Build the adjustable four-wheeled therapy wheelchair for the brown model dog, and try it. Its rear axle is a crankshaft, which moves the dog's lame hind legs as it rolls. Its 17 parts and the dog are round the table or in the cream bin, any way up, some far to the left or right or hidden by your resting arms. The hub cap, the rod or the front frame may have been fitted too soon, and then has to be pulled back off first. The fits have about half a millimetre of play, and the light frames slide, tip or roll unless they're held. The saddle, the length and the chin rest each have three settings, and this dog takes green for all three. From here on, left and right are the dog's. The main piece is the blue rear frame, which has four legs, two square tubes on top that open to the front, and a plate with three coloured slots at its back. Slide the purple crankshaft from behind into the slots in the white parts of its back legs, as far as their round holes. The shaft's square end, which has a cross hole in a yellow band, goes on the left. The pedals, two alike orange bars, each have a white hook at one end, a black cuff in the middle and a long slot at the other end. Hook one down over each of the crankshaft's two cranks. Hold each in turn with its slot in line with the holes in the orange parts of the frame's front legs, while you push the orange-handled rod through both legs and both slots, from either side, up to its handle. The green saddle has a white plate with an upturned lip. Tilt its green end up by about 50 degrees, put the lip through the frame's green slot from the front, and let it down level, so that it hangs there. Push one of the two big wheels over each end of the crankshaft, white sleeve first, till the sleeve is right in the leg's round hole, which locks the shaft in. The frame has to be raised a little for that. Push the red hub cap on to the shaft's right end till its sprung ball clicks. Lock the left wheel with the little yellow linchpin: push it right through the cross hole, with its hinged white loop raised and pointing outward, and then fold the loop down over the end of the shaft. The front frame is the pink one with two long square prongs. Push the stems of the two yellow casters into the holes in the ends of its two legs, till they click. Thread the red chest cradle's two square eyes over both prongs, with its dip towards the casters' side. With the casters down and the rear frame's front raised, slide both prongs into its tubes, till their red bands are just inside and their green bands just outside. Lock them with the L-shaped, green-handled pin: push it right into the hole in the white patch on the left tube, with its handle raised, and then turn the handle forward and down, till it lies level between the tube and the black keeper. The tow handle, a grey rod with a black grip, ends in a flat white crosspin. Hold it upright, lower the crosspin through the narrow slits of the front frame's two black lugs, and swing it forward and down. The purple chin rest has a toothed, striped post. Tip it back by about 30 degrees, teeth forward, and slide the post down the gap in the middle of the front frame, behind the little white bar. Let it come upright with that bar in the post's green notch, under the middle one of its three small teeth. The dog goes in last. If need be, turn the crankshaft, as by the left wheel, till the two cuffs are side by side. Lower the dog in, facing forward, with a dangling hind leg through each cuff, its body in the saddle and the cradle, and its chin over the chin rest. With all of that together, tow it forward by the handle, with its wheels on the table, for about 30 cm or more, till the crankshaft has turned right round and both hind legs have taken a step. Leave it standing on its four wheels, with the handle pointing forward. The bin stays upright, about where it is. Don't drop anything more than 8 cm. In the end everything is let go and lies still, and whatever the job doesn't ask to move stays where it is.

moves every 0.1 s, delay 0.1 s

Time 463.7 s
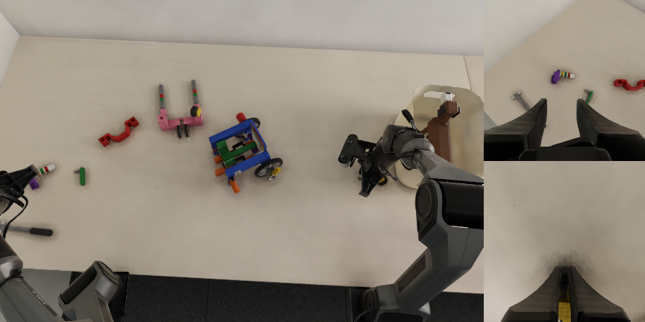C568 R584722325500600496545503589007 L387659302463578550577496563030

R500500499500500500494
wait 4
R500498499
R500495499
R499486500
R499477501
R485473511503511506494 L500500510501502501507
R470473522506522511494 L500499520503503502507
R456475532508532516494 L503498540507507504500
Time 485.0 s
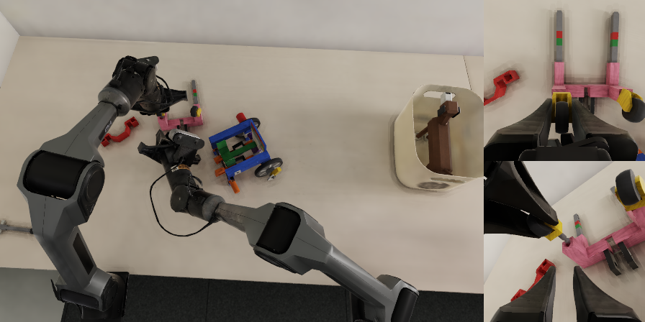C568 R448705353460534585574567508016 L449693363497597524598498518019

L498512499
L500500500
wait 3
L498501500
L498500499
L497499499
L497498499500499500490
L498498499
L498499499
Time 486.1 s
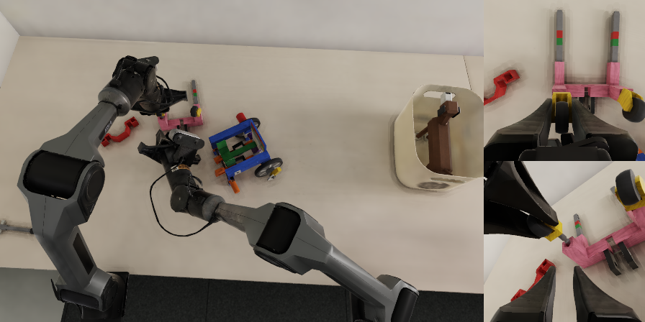C568 R448705353460534585574567508016 L448693362497597523598498518019

L498498499
L498498499
L498499499
L498499499
L498499500
L499499499
L499499499
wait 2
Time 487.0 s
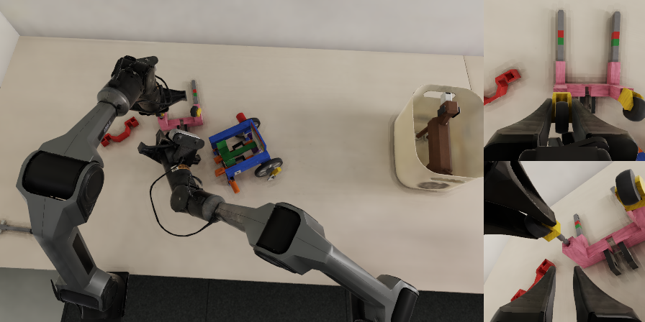C568 R448705353460534585574567508016 L448693362497597523598498519019

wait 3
L499499501
L499498501500499501490
L499498501
L500498501
L500498501
L500498501
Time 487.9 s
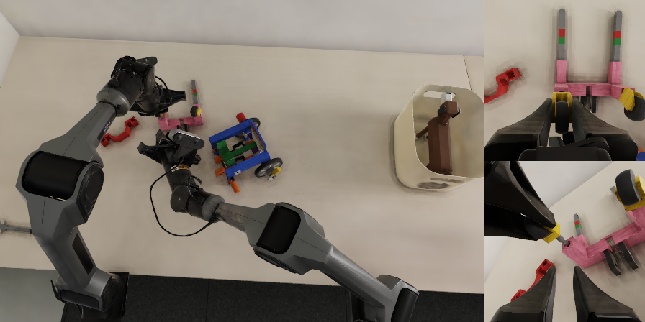C568 R448705353460534585574567508016 L448693362497597523598498519019

L500498501
L500498502
L500498502
hold
hold
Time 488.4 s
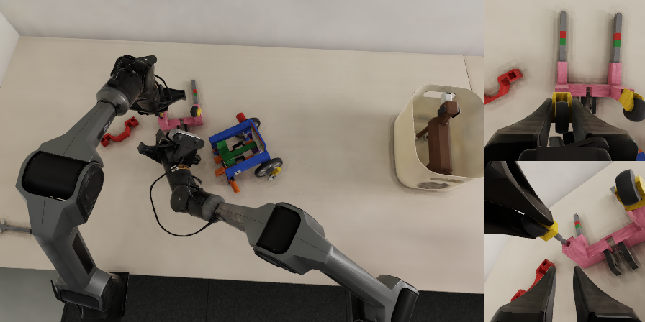C568 R448705353460534585574567508016 L448692362497597523598499520019

hold
hold
L501502500
L501502500
L501502500
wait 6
L500502500500501499490
L500503500
L500505500
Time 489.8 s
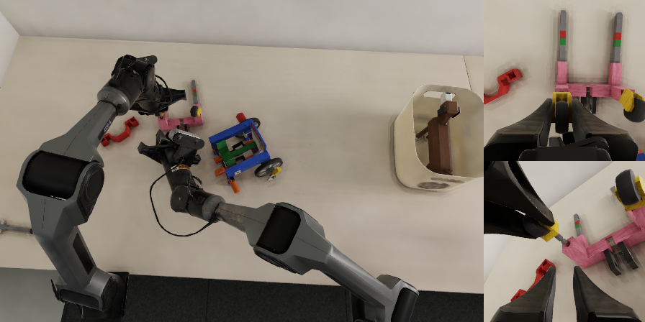C568 R448705353460534585574567508016 L448693363496597523598499520019

L500507500
L500509499
L500510498
L500511497
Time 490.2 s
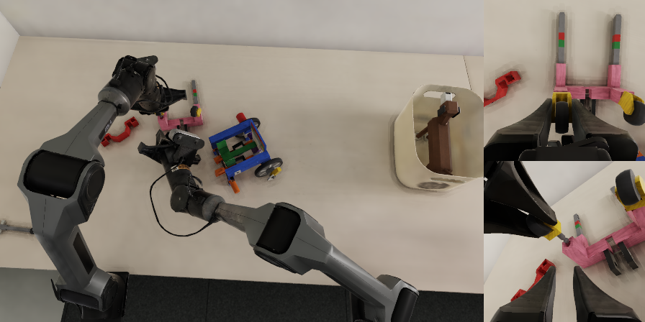C568 R448705353460534585574567508016 L448693363497597524598498520019

L500512498498501499490
L500500500500500500490
hold
hold
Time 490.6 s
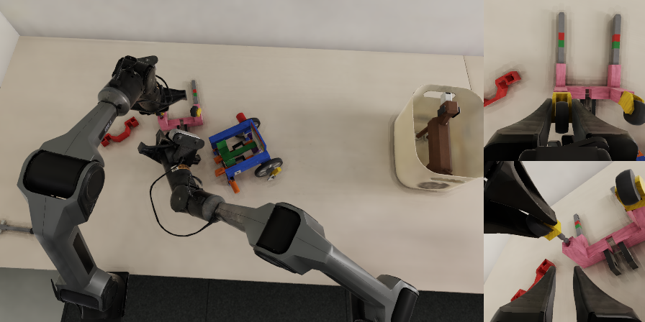C568 R448705353460534585574567508016 L448693363497597524598499519019

hold
L499501498
L499500497
L499499496
L499499495498500500490
L499499495
L499499495
L499498496
L500498497
L500498497
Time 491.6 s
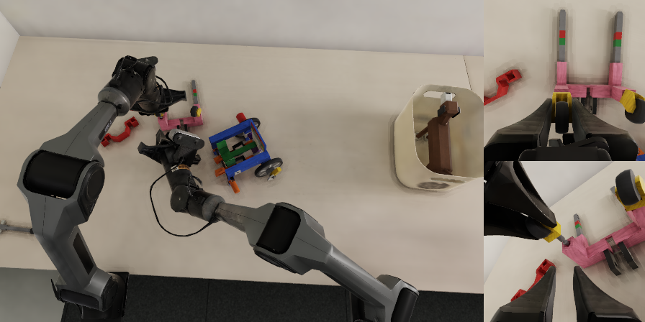C568 R448705353460534585574567508016 L448694362496597523598499519019

L500498498
L500498499
hold
hold
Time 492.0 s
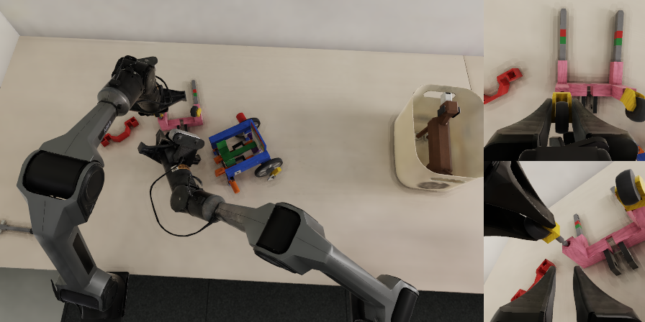C568 R448705353460534585574567508016 L448693362496597522598499519019

hold
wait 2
L500499499501500499490
L501498499
L501498500
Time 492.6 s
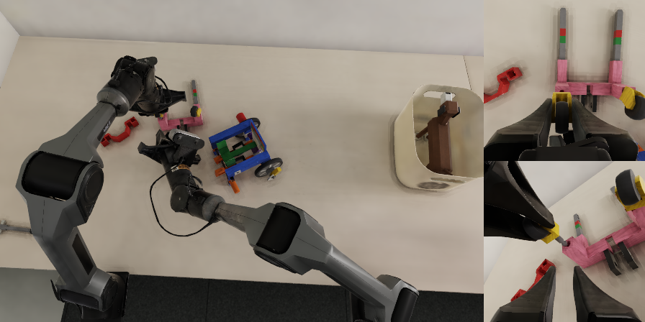C568 R448705353460534585574567508016 L448693361497597522598499519019

L501498502
L501499502
L501500502
L501500502
L500500502
L501500502
L500500502
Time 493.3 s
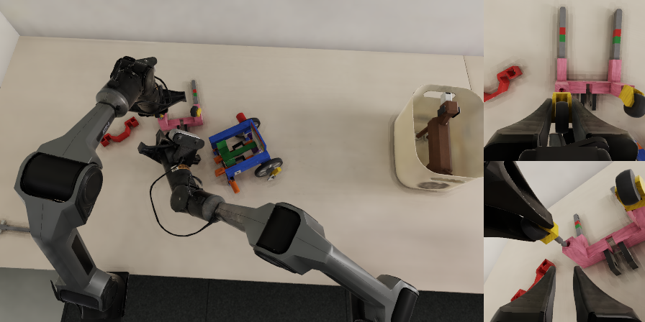C568 R448705353460534585574567508016 L448693361497597523598498519019

hold
hold
hold
hold
